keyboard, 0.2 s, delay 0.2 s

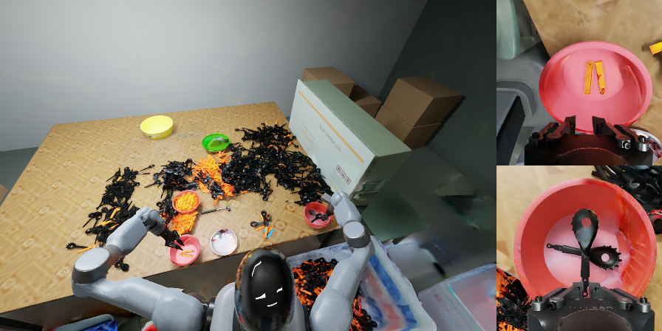R 550 1246 722, 0 99 14, 70 -9 71, 8. L -334 1183 494, 47 88 -13, 11 9 99, 23. Camera 1310, 2 71 70, 100 -3 0

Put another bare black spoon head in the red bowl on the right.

R> f5 x8
